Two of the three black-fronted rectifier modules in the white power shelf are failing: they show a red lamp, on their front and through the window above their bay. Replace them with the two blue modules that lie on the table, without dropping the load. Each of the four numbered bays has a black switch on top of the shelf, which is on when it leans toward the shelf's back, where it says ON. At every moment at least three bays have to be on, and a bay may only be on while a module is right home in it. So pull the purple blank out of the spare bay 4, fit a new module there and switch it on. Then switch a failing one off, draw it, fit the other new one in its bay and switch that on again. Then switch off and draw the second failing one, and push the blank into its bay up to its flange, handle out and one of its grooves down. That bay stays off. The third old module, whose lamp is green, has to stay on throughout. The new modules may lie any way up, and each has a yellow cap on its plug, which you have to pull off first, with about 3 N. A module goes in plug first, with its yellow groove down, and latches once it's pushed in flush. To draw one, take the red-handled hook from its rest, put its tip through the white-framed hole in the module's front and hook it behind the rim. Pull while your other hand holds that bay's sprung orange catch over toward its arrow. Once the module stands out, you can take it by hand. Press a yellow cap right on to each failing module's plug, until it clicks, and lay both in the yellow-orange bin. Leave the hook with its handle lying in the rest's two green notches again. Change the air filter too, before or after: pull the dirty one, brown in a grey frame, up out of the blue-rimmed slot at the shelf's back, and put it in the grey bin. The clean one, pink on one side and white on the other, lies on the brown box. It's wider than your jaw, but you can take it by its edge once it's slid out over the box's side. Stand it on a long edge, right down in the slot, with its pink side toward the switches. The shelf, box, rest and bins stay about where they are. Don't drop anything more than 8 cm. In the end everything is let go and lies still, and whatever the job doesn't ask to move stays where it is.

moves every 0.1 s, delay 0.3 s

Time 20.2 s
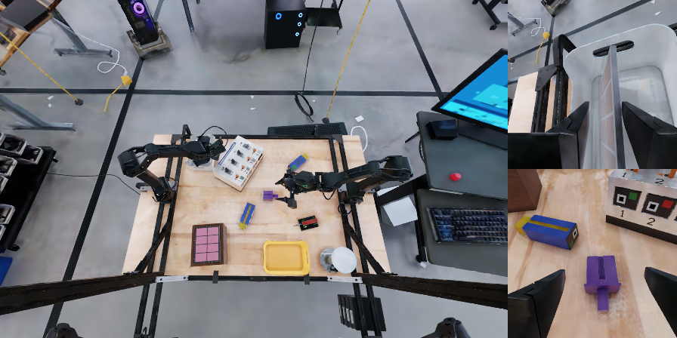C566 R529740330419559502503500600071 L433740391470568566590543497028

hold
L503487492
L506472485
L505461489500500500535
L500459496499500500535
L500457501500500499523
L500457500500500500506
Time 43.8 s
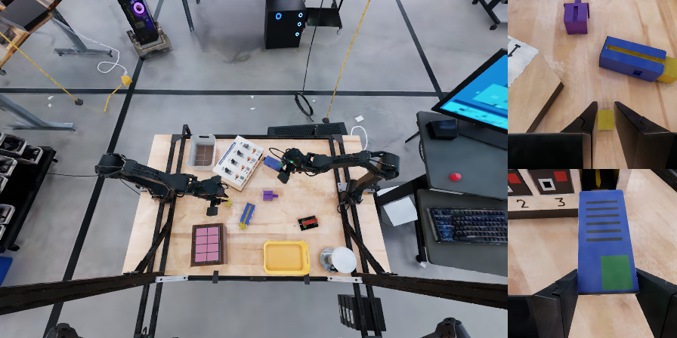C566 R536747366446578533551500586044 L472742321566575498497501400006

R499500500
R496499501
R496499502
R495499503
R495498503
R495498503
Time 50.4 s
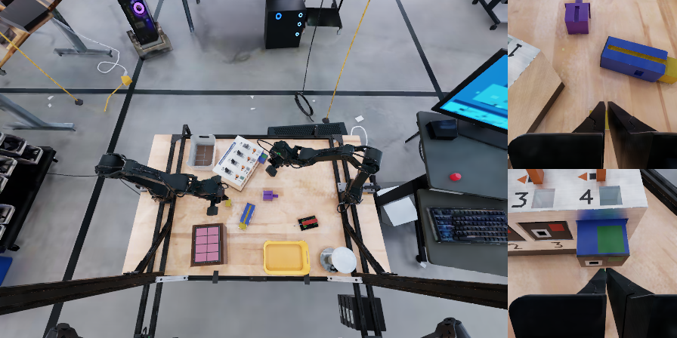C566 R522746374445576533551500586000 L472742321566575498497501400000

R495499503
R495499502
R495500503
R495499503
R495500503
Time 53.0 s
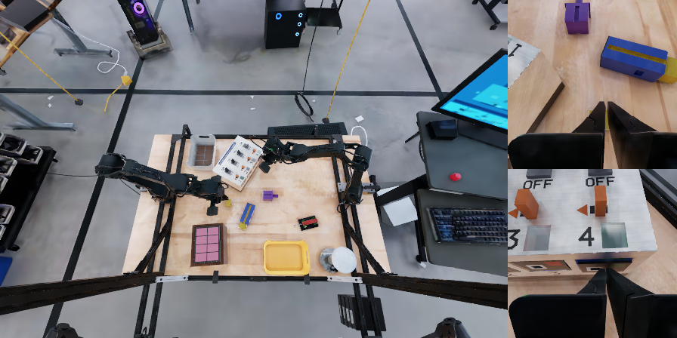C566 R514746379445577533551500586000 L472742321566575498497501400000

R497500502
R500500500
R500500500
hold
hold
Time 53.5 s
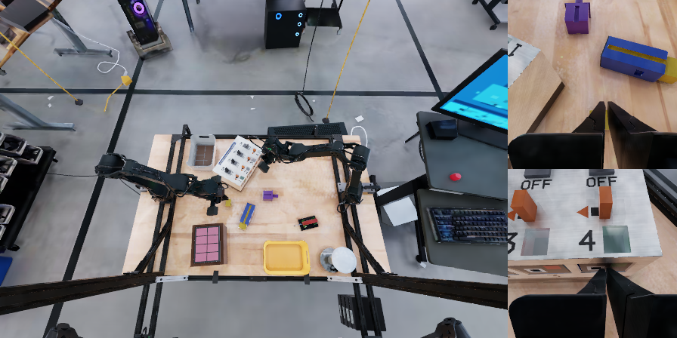C566 R513747380445577532551500586000 L472742321566575498497501400000

hold
R503500498
R506500496
R507500496
R507499496
R505499496
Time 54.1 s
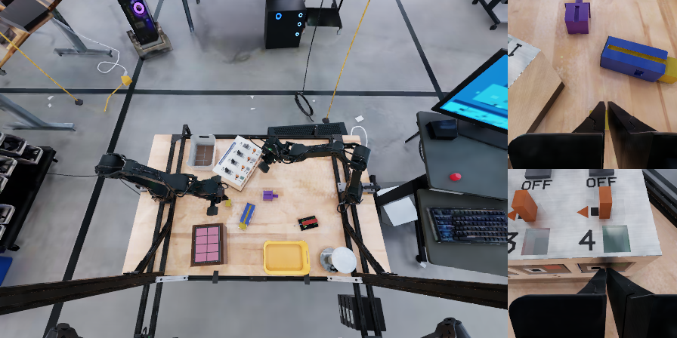C566 R513747379445577533551500586000 L472742321566575498497501400000

R504488498499500500540
R502478499499500500540
R500482500500500500540
R500494500500500500523
R501500500500500500509
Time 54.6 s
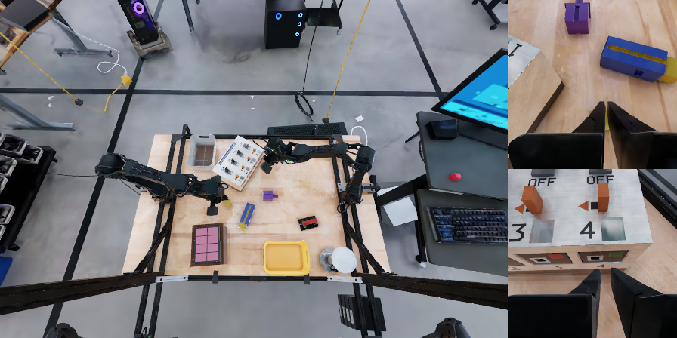C566 R516743378445577533551500586019 L472742321566575498497501400000

hold
R501502500
hold
hold
R500499496
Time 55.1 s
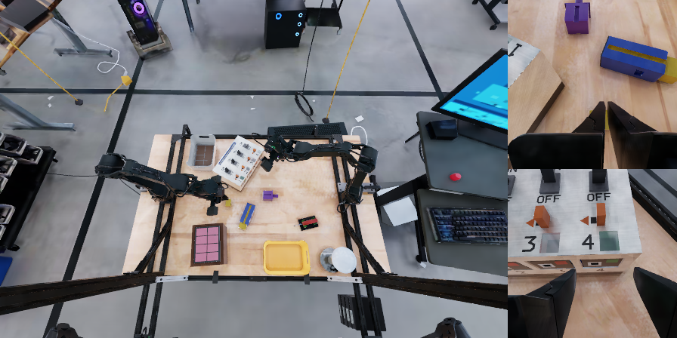C566 R516740378444577533551500586051 L472742321566575498497501400000

R500497484500498500500
R502496468499495499500
R504493452499493499500
R508493439499491499500
R514492431500490499500
R522493426500488499500
R531494424499487499500
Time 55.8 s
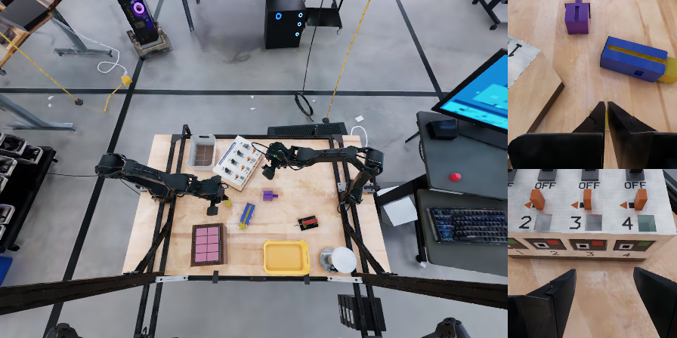C566 R517737363442577527544501590051 L472742321566575498497501400000

R539497425499486499500
R546501430500486499500
R551504437500485500500
R554507446500485500500
R554510456500485500500
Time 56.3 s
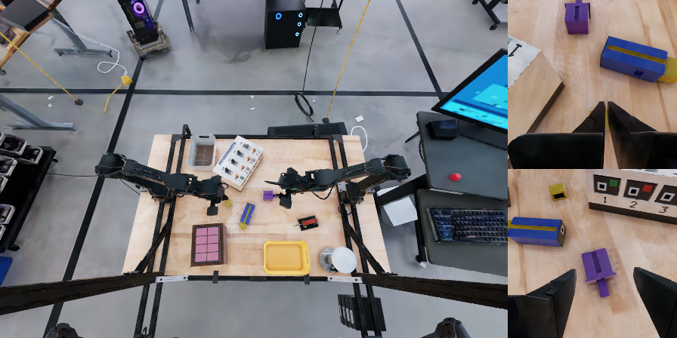C566 R531734326439578513523501597051 L472742321566575498497501400000

R553512465501485500500
R550516473501486500500
R544515479500487501500
R538516486500489501500
R531515490500490500500
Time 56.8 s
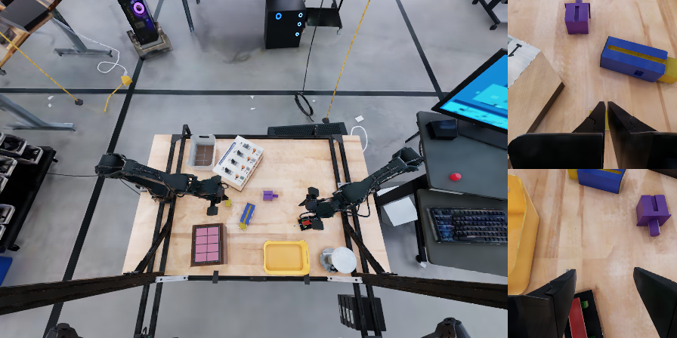C566 R558737303437578497496501600051 L472742321566575498497501400000

R524512494500492500500
R517508496500494501500
R510506499500497501500
R503502500
hold
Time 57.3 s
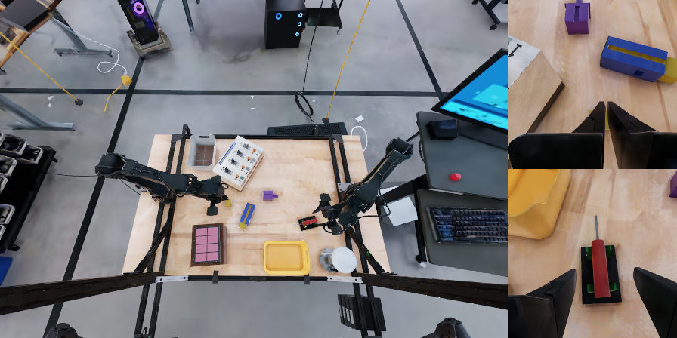C566 R575744297438577486479501598051 L472742321566575498497501400000

hold
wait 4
R496504499 L500494500
R492508499 L500488500
R491512499 L500484500
R492512498 L500485500
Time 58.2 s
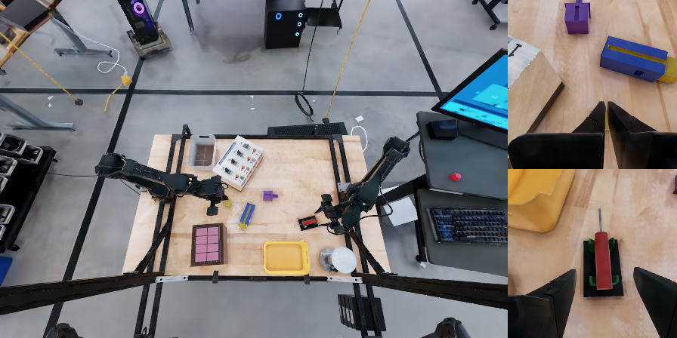C566 R576745297437576485477501597051 L472742321566575498497501400000

R491512498 L500485500
R490511499 L500484500
R491512499 L500484500
R493509499 L499488500
R496506499 L500488500
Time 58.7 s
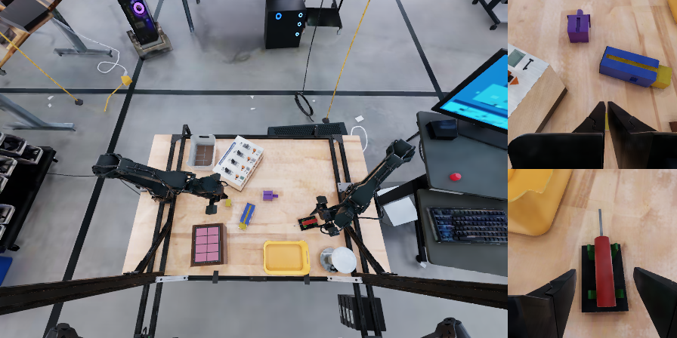C566 R571750296437576485477501597051 L472735321566575498497500400000

R498504501 L500486500
R499503500 L501483501
R500503500 L499485501
R500502500 L500485500
R499503501 L500485500
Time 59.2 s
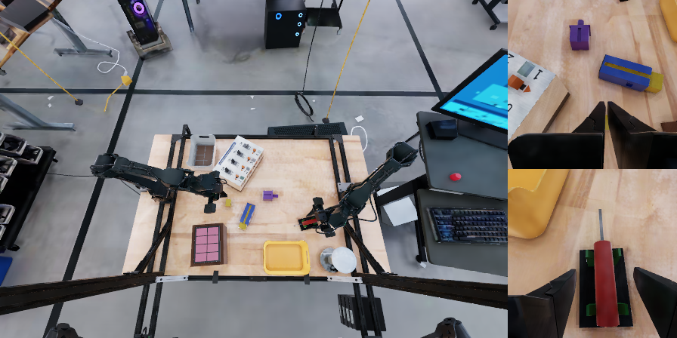C566 R569753296437576485477501597051 L472728321566575498497500400000

R499503500 L500486500
R499502500 L500487500
R500501500500500500460 L500492500
R501501500501500500460 L500497500
R501501500501500500468
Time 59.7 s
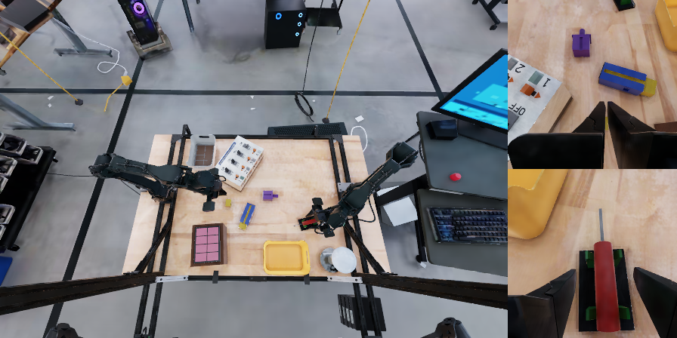C566 R568754296437576485477501597051 L472721321566575498497500400000

R500501501500500500488
R500500501500500500490
R501501500500500500490
R500501500500500500490
R500496501
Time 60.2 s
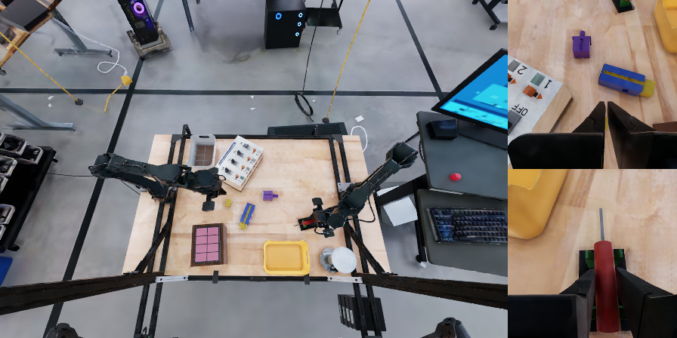C566 R568754296437576485477501597018 L472720321566575498497500400000

R500492500
R500491500
R500491500
R500491500
R500493499
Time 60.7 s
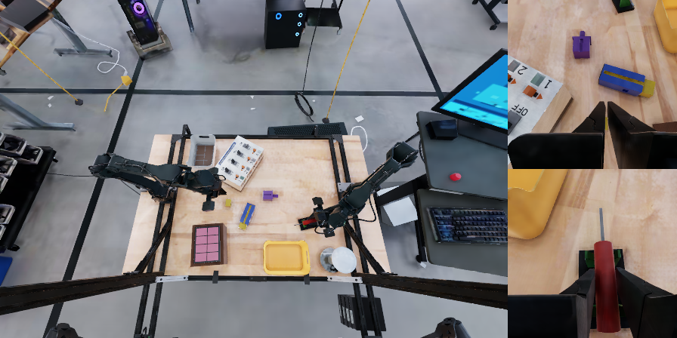C566 R568753296438577485477500597018 L472720321566575498497500400000

R499493499
R499493499
R499494500
R499493500
R500494500
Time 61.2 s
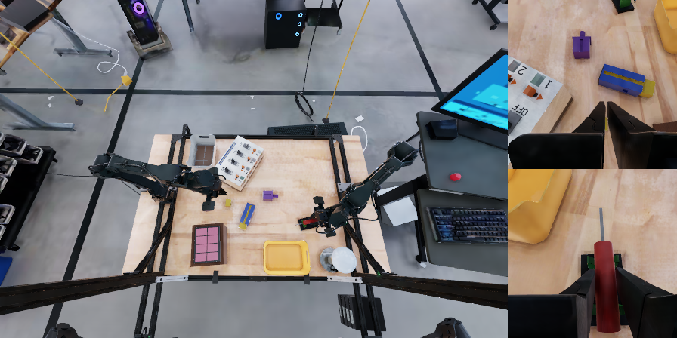C566 R568749296438577485477500597018 L472720321566575498497500400000

R500495499
R500495500
R499494500
R499494500
R500494499
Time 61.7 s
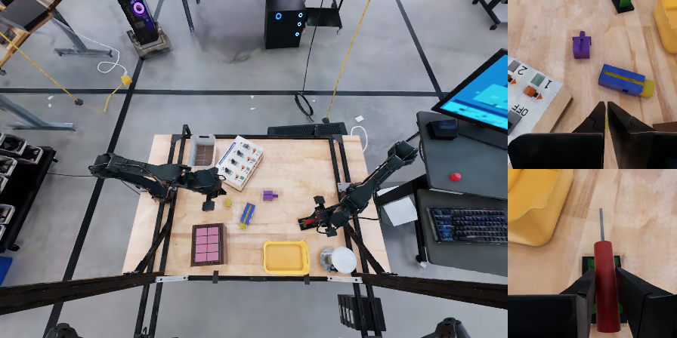C566 R568747296438577485477500597018 L472720321566575498497500400000

R500494500
R500495500
R499497500
hold
hold
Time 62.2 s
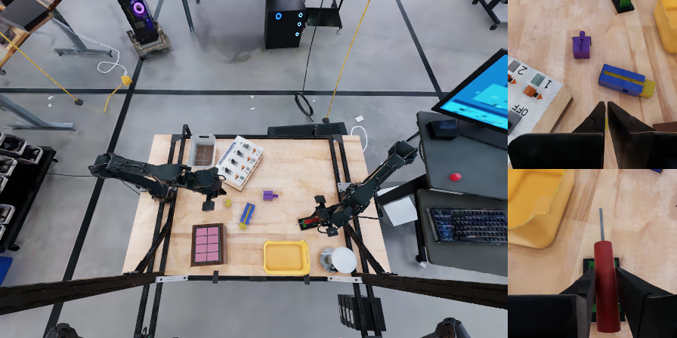C566 R568744296438577485477500597018 L472720321566575498497500400000

hold
L501500502501499501500
L506498507501498502500
L513494513502497503500
L519492519503495504500
L523492526504494506500
L527493534505493507500
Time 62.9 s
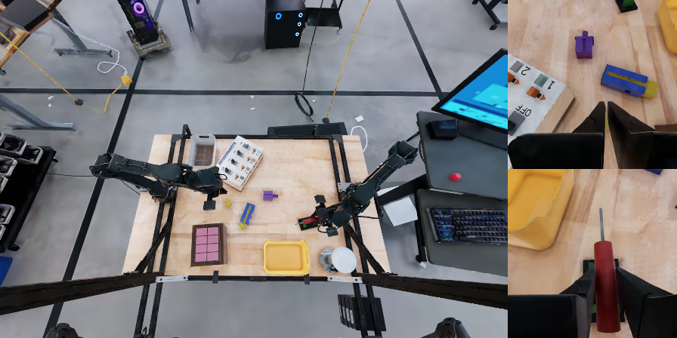C566 R568744296437576485477500597018 L474719323564576500499501400000

L530493540505493508500
L531496547504492509500
L530500552503492510500
L527504556503492510500
L523507559503492510500
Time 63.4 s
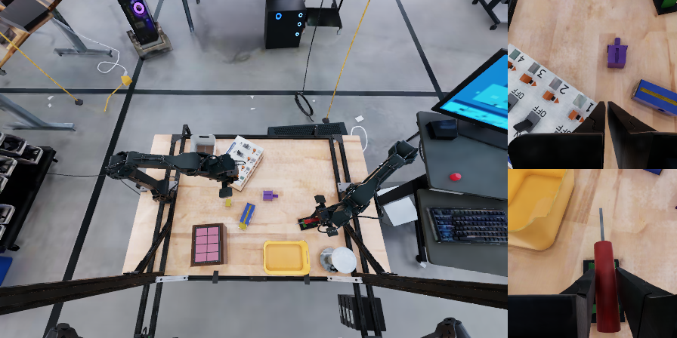C566 R568744296437576485477500597018 L485716336556582511508508401000

L518510560502492510500
L513512557501493509500
L509514553501494508500
L505515548500494507500
L502513540500496506500
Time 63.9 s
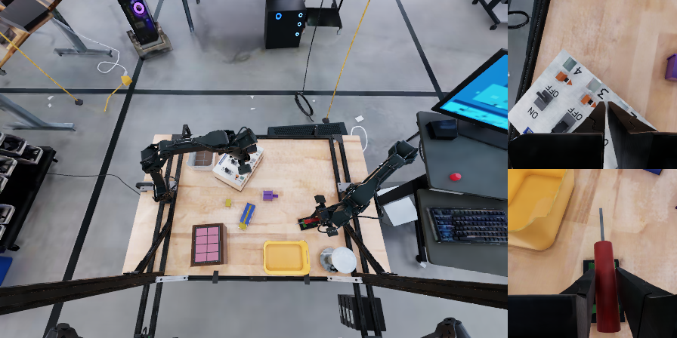C566 R568744296437576485477500597018 L498719367537590522521515403000

L500511529500497505500
L500506516500498503500
L500503507
L500501502
hold
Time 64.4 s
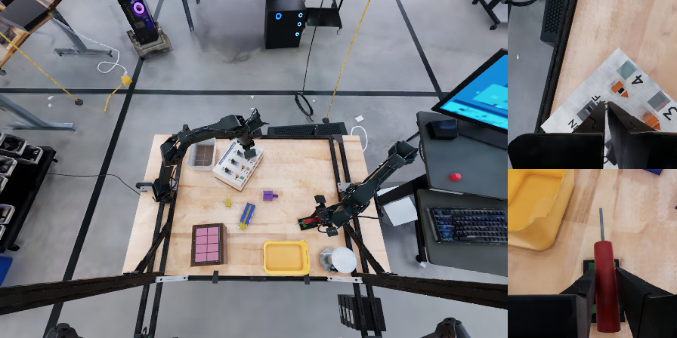C566 R568744296437576485477500597018 L500726387525594525526518405000

hold
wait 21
R497499501
R490498505500504500490
R479495511500509500490
R468492516500513500490
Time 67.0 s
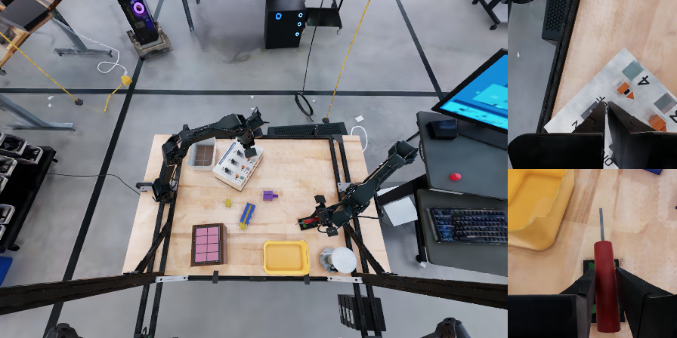C566 R568744296437576485477500597018 L500726388524594525526518405000

R459492524500516500490
R453494533500518500490
R449495543500520500490
R449498553500521501490
R451502561500522501490
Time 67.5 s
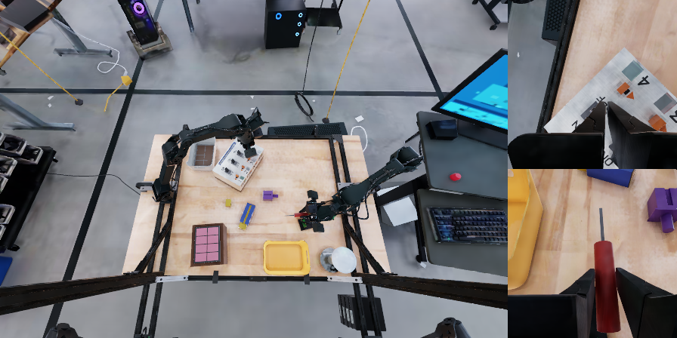C566 R554741304436577498497500600018 L500726388524594525526518405000

R457506567500521500490
R464508569500519500490
R472509566500517501490
R480509560500515501490
R488508546500511500490
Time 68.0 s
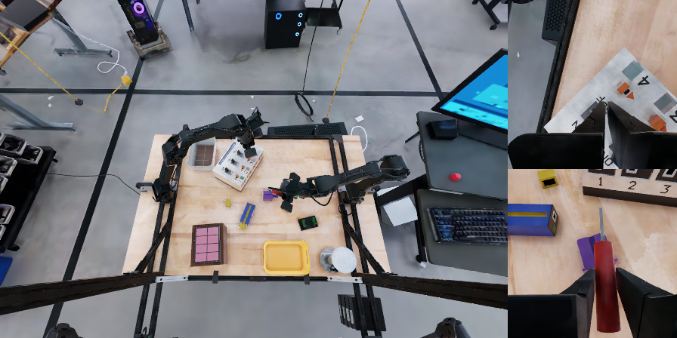C566 R530743332440577521533500594018 L500726388524594525526518405000

R494505528500506500490
R497502510
hold
hold
hold
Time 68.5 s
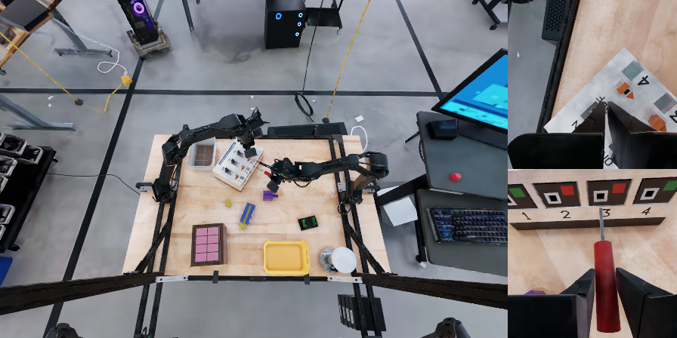C566 R523747355445577533551500586018 L500726388524594525526518405000

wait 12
L500506500
L500512500
L500515500
L500516500
L500515500
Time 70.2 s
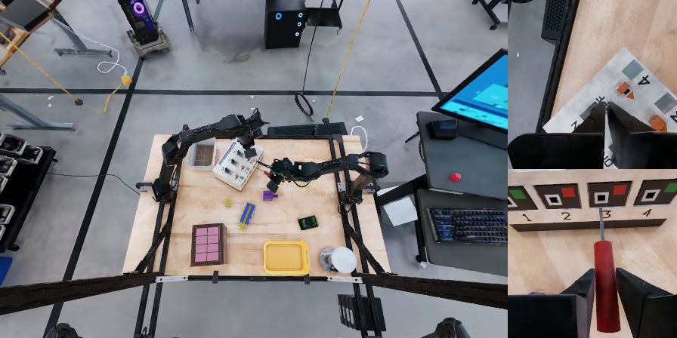C566 R523747355445577532551500586018 L500728388524594525526518405000

L501514500
L495508503
L490502506
L488499508
L488500508
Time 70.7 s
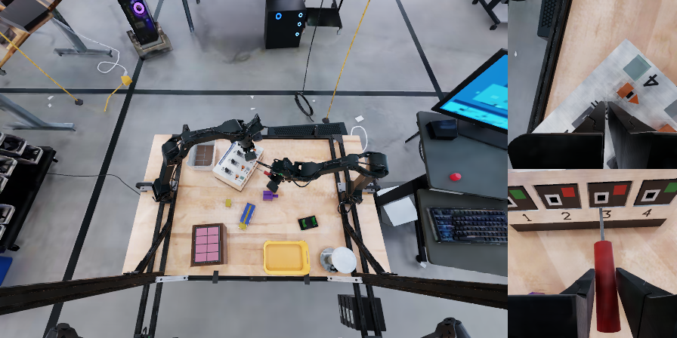C566 R523747355445577532551500586018 L499735388524594525527518405000

L491501505
L493500504
L494500503
L496500502
L498501501
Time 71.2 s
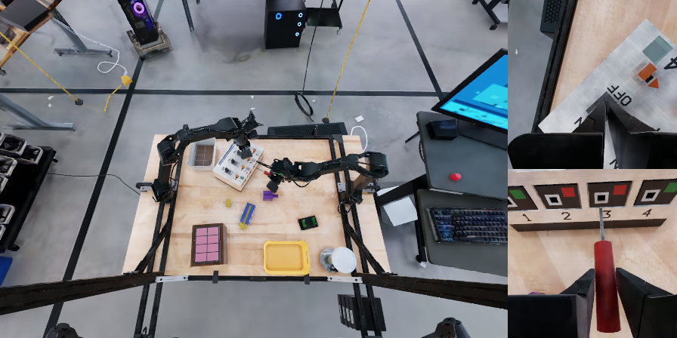C566 R523747355445577532551500586018 L494735391524594525527518405000

L502497499
L505493497
L504479498
L502469499
L500478500
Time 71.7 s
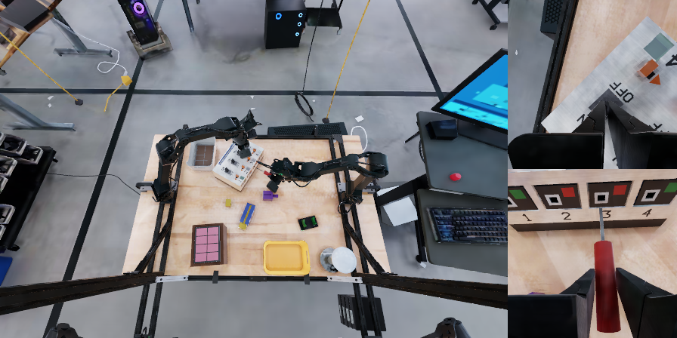C566 R523747355445577532551500586018 L494734391524594524526518405000

L500492500
hold
hold
hold
L496500498
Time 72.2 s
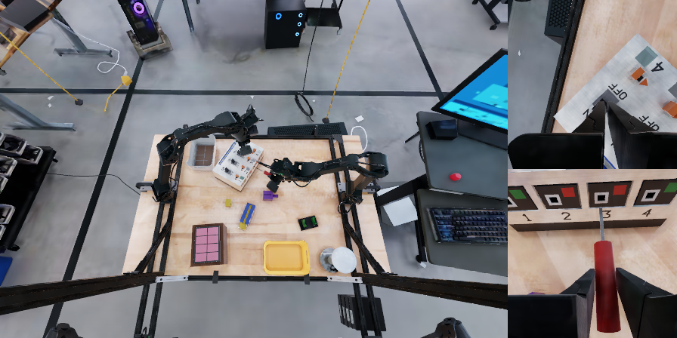C566 R523747355445577532551500586018 L495726391524594524526518405000

L486499493
L473500487
L465501484
L466504483
L477504488
L490502495
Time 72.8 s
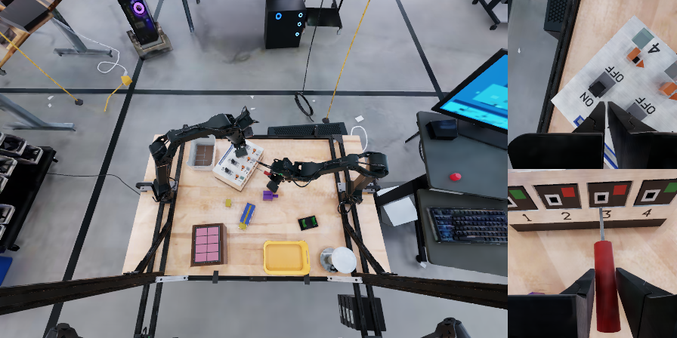C566 R523747355445577532551500586018 L487726387524594525527518405000

L498501498
hold
hold
hold
L500506500
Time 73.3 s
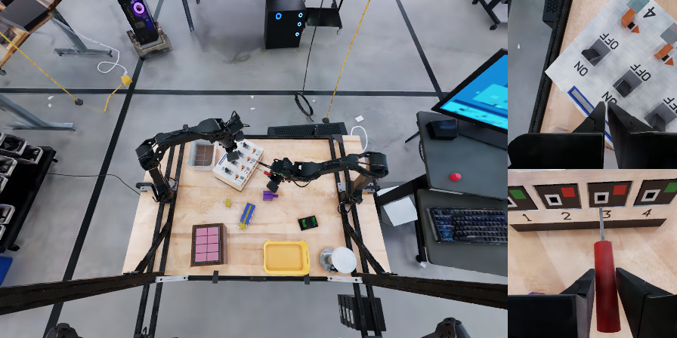C566 R523747355445577532551500586018 L480727384524594525527518405000

L501512500
L500516500
L501515500
L501515500
L501513499
L505508497
L510503493
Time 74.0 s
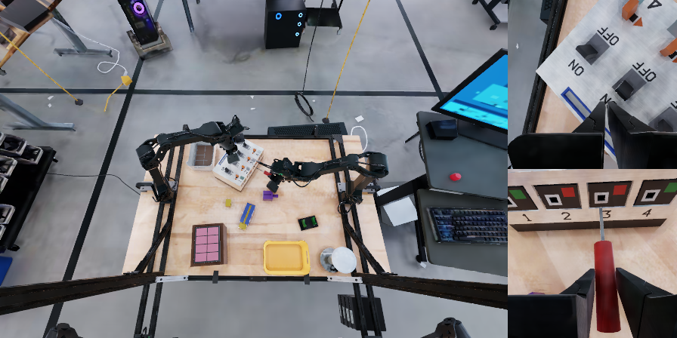C566 R523747355445577532551500586018 L480732384524594525527518405000

L513500493
L512500493
L509500495
L507501496
L507500496
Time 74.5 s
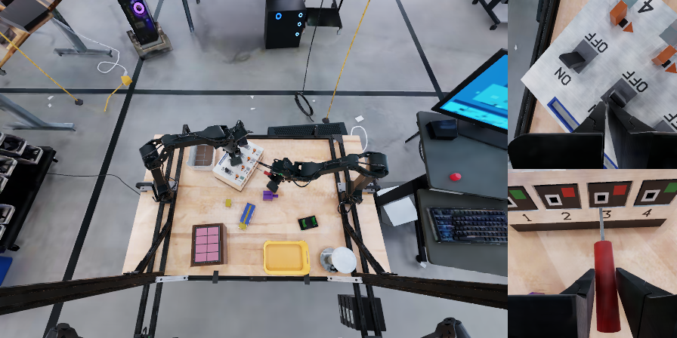C566 R523747355445577532551500586018 L483735381524594525527519405000

L505499497
L503500498
L499496501
L496492502
L498480501
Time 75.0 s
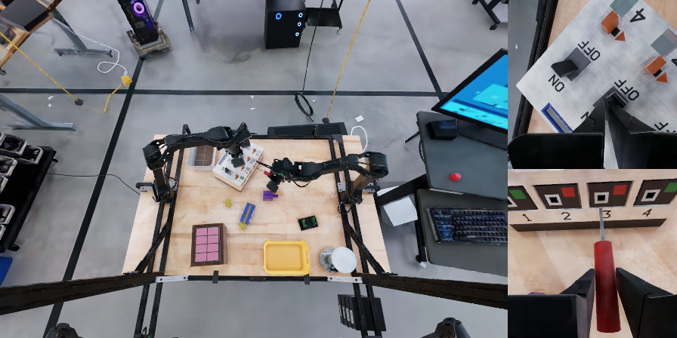C566 R523747355445577532551500586018 L485735380523594526527520406000

L499470501
L500478500
L500493499
hold
hold
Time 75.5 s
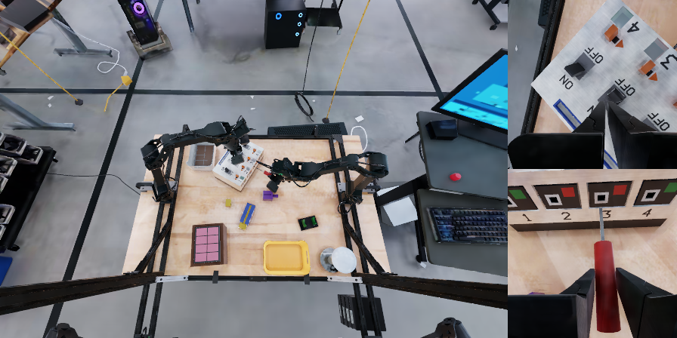C566 R523747355445577532551500586018 L485727380524594525527518405000

hold
L510500500
L532501496
L548503493
L542504492
L520504496
L505501499
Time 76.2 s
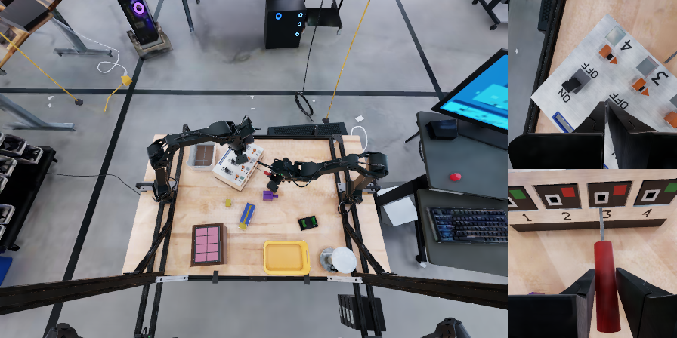C566 R523747355445577532551500586018 L493726379524594525526518405000

hold
hold
hold
hold
hold
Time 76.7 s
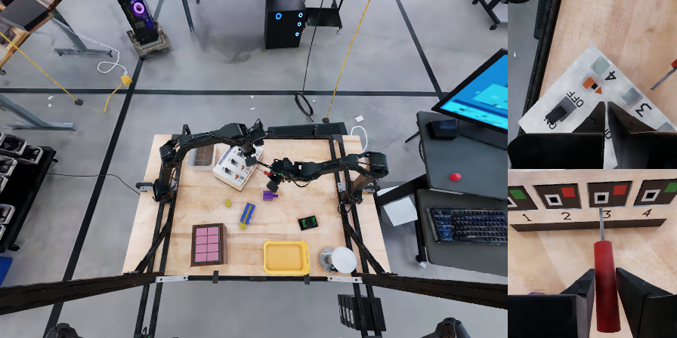C566 R523747355445577532551500586018 L501728378524594525526518405000

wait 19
R499500502
R497500502
R496500503
R495500503
R496500503
R496500503501500501490
R497501502
R496500502
R496500502
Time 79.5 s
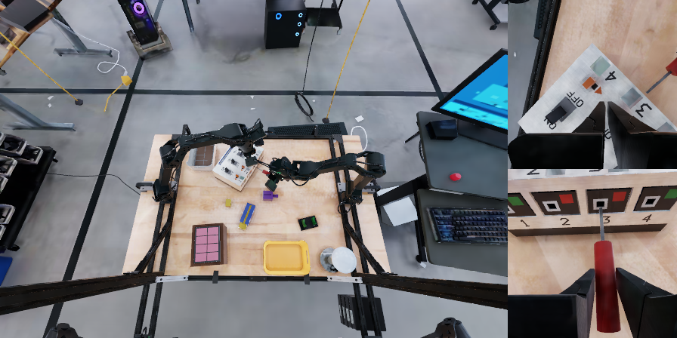C566 R521747356444577533551500586018 L501728378524594525526518405000

R497500502
R498501502
R497500502
R496500503
R497499501
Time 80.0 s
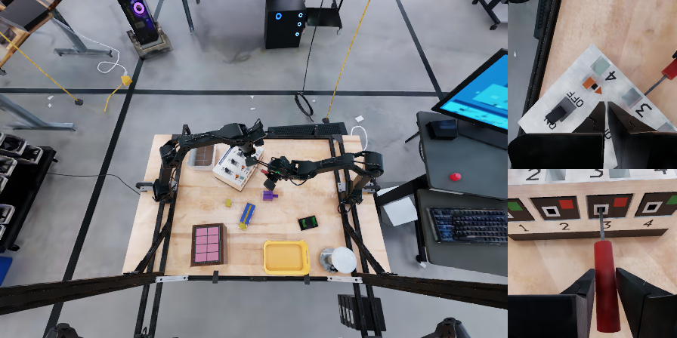C566 R519747357444576533551500586018 L501728378524594525526518405000

R498500501
R498501502
R498500501
hold
R500502499
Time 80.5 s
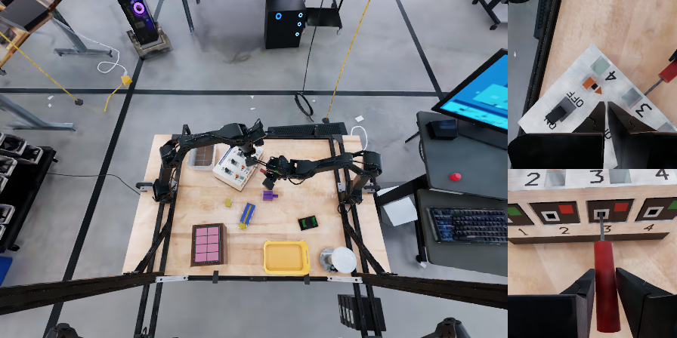C566 R518747358444576533551500586018 L501728378524594525526518405000

R500504500
R501505499
R500503499
hold
hold
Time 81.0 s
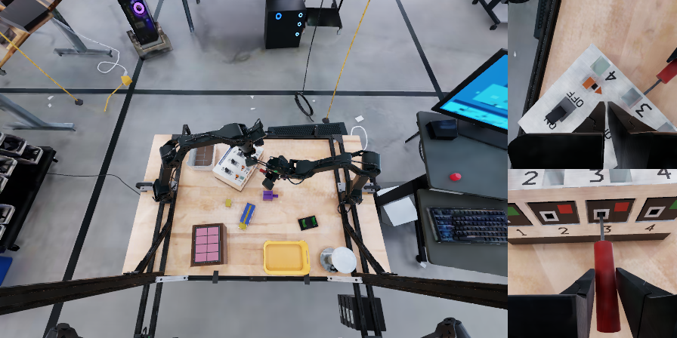C566 R517748358444576533551500586018 L501728378524594525526518405000

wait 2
L500506501
L500511500
L499514500
L499511500
L499509501
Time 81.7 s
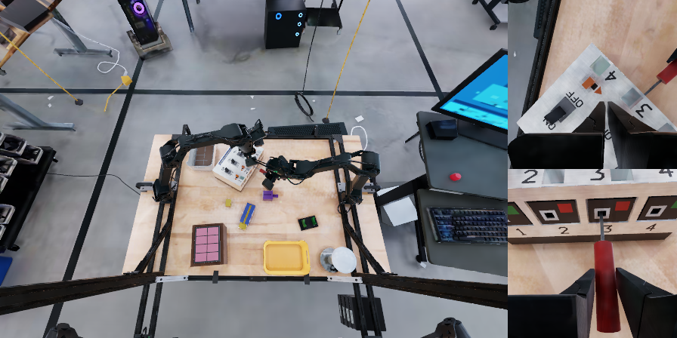C566 R517748358444576533551500586018 L501729378524594525526518405000

L500510501
L500508500
L499509500
L500508500
L500506501
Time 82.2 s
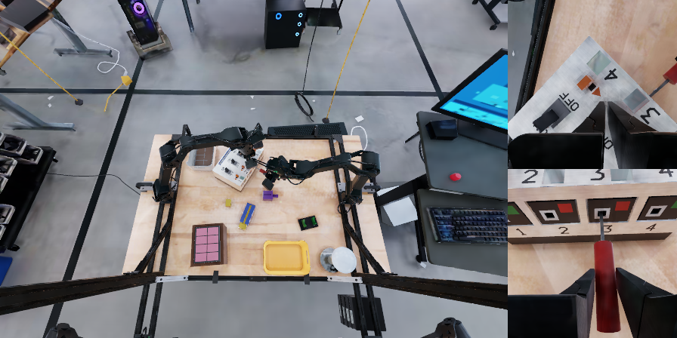C566 R517748358444576533551500586018 L500734378524594525527518405000

L500506499
L500504500
L499502498
L498501497
L497501496
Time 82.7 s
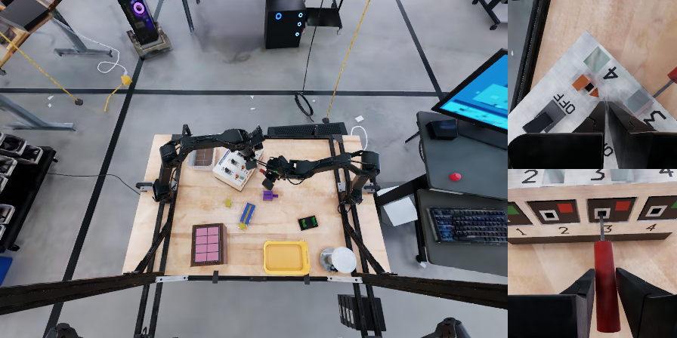C566 R517748358444576533551500586018 L500737378524594525527518405000

L497500495
L497501495
L497501495
L498502496
L498501496
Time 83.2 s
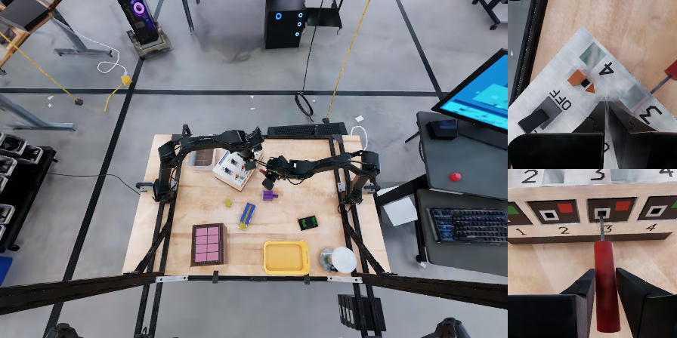C566 R517748358444576533551500586018 L499737377524594525526519405000

L497501495
L497502496
L497502498
L498503497
L499503498
